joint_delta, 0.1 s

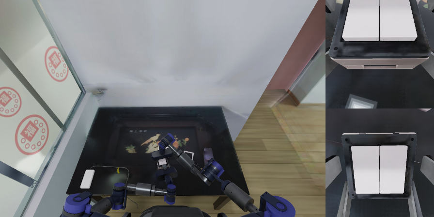R joints 155 -106 -118 -45 16 100 33, 492 67 58, 13 3 -99, 24 -97 0, 90. L joints 51 96 -9 -81 9 107 -104, 445 57 26, 72 19 -67, 24 -97 -1, 88. Camera -83 25 1316, 67 3 -74, 1 -100 -3

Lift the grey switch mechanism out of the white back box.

R501499500509500496499500 L500500500500500500500482
